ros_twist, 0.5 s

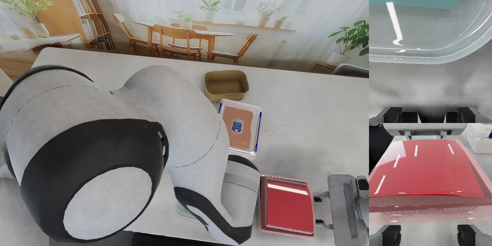R 320 -381 37, 1 69 -73, 100 -3 -1, 55. L 318 -174 24, -1 -67 -74, 100 -1 -1, 53. Camera 137 2 768, 49 7 -87, 16 -99 1

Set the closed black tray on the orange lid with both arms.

right_twist: {linear: {x: -0.001, y: 0.031, z: -0.008}, angular: {x: 0.00, y: 0.01, z: 0.00}}
right_gripper: {position: 0.055}
left_twist: {linear: {x: 0.000, y: -0.031, z: -0.007}, angular: {x: 0.00, y: 0.00, z: 0.00}}
left_gripper: {position: 0.055}
